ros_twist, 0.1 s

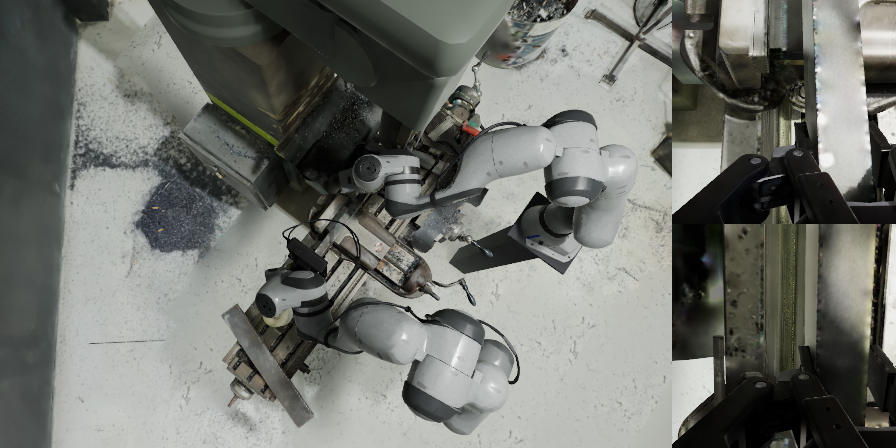R 553 -11 78, 0 -17 -99, -100 -1 0, 33. L 552 278 76, 0 -57 -82, -100 -1 0, 33. Camera 414 355 1410, 11 -14 -98, -79 -61 0

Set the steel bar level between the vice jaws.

right_twist: {linear: {x: 0.000, y: 0.000, z: 0.000}, angular: {x: 0.00, y: 0.00, z: 0.00}}
right_gripper: {position: 0.030}
left_twist: {linear: {x: 0.000, y: 0.000, z: 0.000}, angular: {x: 0.00, y: 0.00, z: 0.00}}
left_gripper: {position: 0.031}
